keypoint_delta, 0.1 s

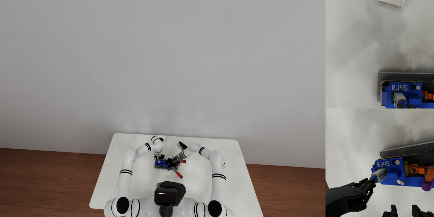R 41 1179 381, -62 77 -14, 76 56 -33, 30. L -31 1188 433, -2 100 -9, 99 1 -10, 11. Camera 1338, 0 75 66, 100 0 0

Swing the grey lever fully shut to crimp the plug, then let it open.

R500500500497497502503502499 L499507499489500501511500499
